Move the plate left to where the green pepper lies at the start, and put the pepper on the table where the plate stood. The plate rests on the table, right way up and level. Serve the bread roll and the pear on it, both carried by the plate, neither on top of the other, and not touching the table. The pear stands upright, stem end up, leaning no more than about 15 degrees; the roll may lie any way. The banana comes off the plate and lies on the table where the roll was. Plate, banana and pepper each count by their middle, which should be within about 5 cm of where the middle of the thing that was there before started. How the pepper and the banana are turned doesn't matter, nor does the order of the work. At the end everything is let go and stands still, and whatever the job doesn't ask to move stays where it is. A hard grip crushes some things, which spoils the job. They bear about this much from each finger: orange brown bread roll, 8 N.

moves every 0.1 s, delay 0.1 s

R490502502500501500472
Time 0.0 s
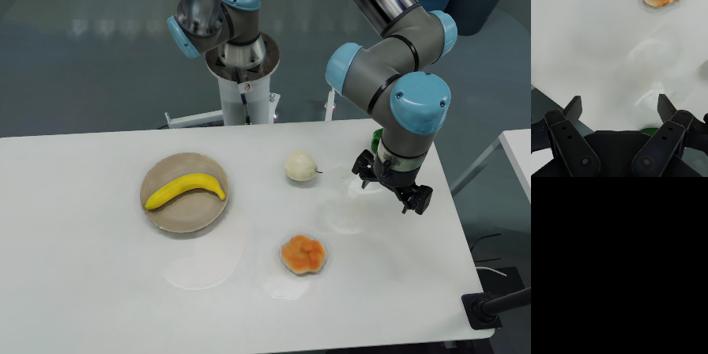C561 R563673331512599496573488433089

R479503505500502501472
R458506509501504501473
R446506512501505501489
R432509515501507502500
R428509517500507502500
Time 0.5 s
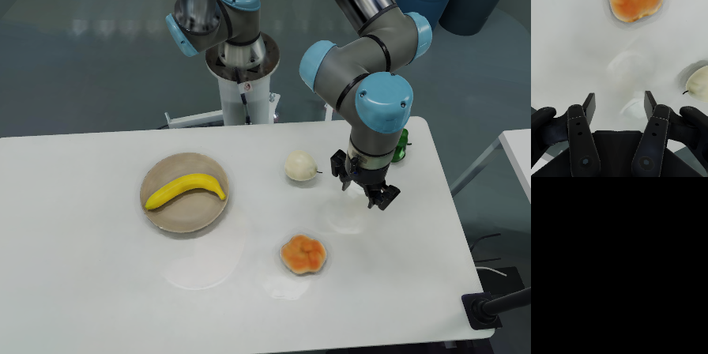C561 R545677336510599497569491428061

R424510517500508502500
R424510517501507502500
R425510517501507502500
R425510517501507502500
R425510517501508502500
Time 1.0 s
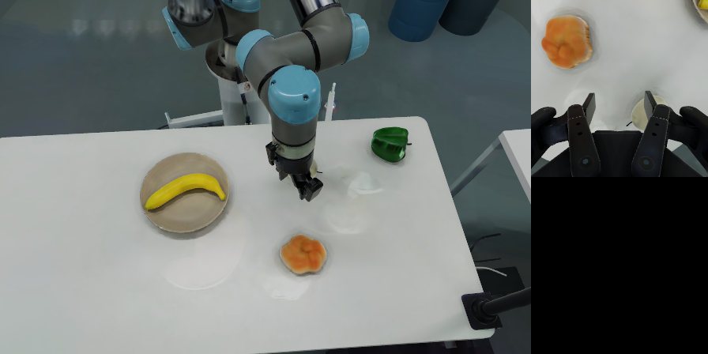C561 R511682344506600498561494421061

R424510517501508502500
R424510517501507502500
R424511517500507502500
R425511517501507502500
R425512517501508502500
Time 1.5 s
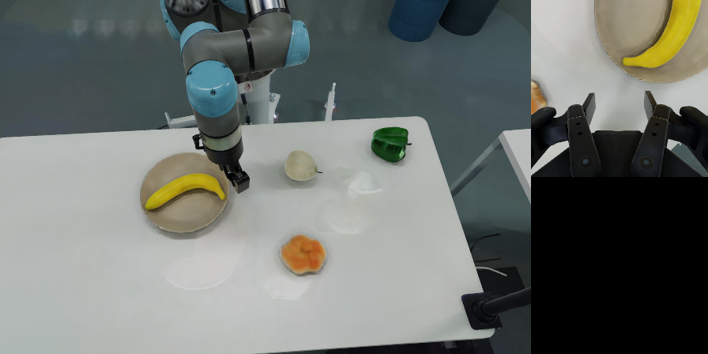C561 R476687352503600499551498414061

R432514516501507502500
R437517515500506502500
R457519510500504502500
R472519506
R490512502
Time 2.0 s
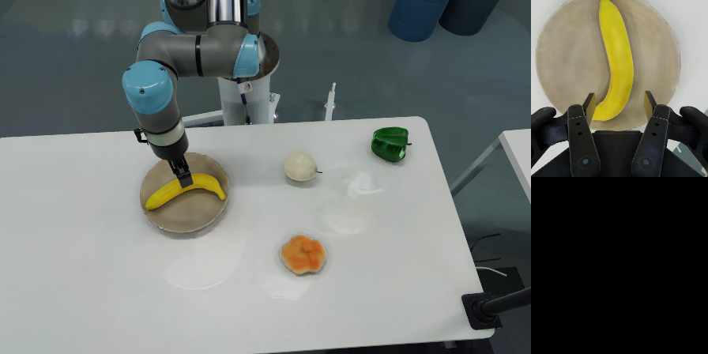C561 R452695357500600500543500410061

R495505501
hold
hold
R499508499
R499516499
R499526499
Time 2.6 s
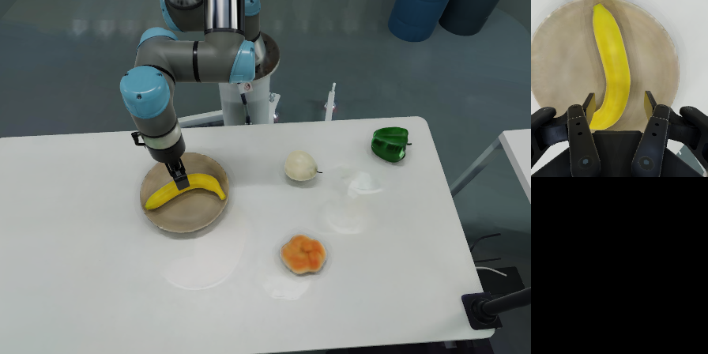C561 R451698357500600500543500410061

R499529500
R499526500
R499519500
R500509500501500500460
R500503500501500500460
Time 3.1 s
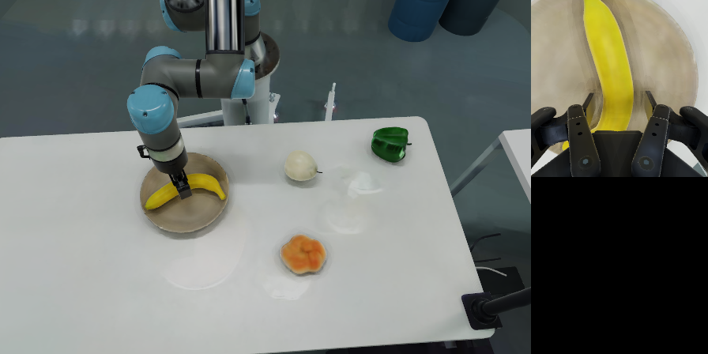C561 R451708357500600500543500410060

R500500500500500500460
R500499500500500500466
R500500500500500500475
R500500500500500500476
R500500500500500500476
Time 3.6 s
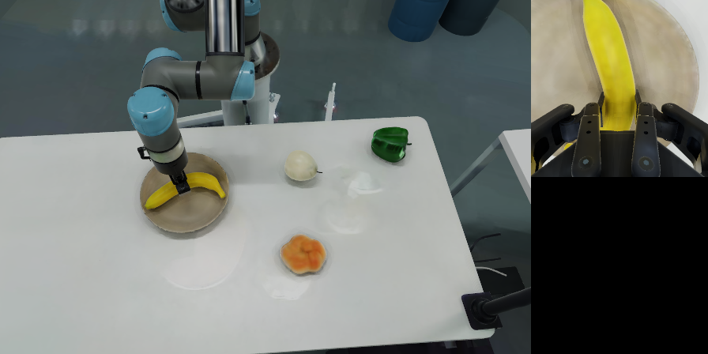C561 R451708357500600501543501410034

hold
hold
hold
hold
R500489500
R500479500
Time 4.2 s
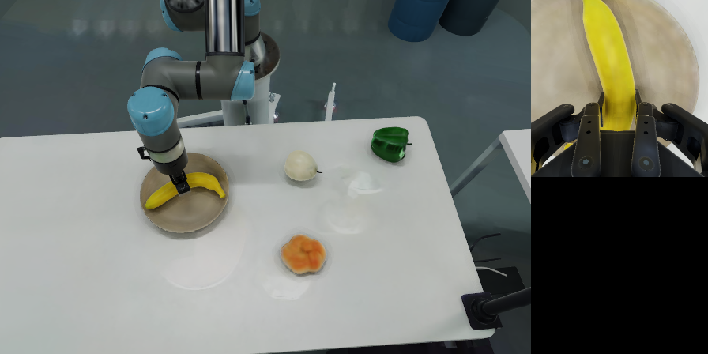C561 R451708357500600501543501410034

R508468494
R515466490
R535474478
R549483470
R562496461
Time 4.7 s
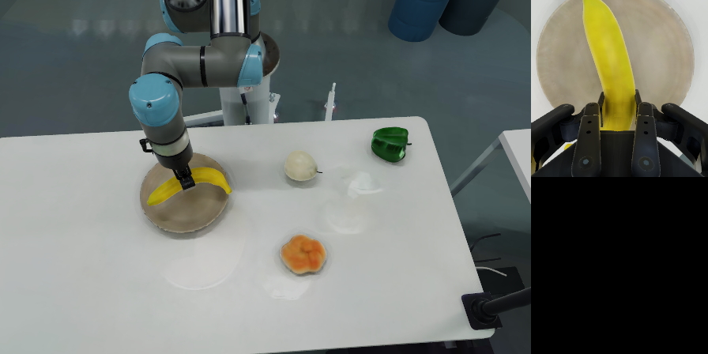C561 R458696353500600501543501410034

R564502460
R562513462
R559519465
R541526475
R526529484
